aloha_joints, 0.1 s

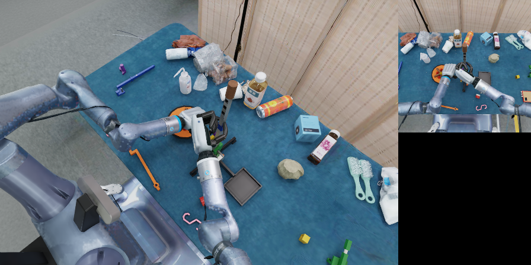R joints 44 -86 34 -97 -97 33 -105, 471 -15 256, 93 -4 -37, 5 100 0, 14, tips -6 97 110, -21 114 140, -24 79 88, -41 80 80, -57 82 66. L joints -54 -104 -40 -96 10 67 71, 455 37 89, 1 -51 -86, 100 -5 4, 20, tips 0 98 118, 19 116 147, 19 78 80, 37 82 73, 54 83 64. Camera 181 -221 850, 32 34 -89, 73 -68 0
[-0.951, -1.816, -0.701, -1.675, 0.182, 1.174, 1.241, 0.21, 0.000, 0.098, 0.118, 0.019, 0.116, 0.147, 0.019, 0.078, 0.080, 0.037, 0.082, 0.073, 0.054, 0.083, 0.064, 0.773, -1.501, 0.589, -1.694, -1.697, 0.568, -1.839, 0.14, -0.006, 0.097, 0.110, -0.021, 0.114, 0.140, -0.024, 0.079, 0.088, -0.041, 0.080, 0.080, -0.057, 0.082, 0.066]

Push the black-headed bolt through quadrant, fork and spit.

[-0.951, -1.816, -0.701, -1.675, 0.182, 1.174, 1.241, 0.00, 0.000, 0.098, 0.118, 0.019, 0.116, 0.147, 0.019, 0.078, 0.080, 0.037, 0.082, 0.073, 0.054, 0.083, 0.064, 0.779, -1.495, 0.595, -1.697, -1.684, 0.556, -1.838, 0.00, -0.006, 0.097, 0.110, -0.021, 0.114, 0.141, -0.024, 0.079, 0.088, -0.041, 0.080, 0.079, -0.057, 0.083, 0.066]
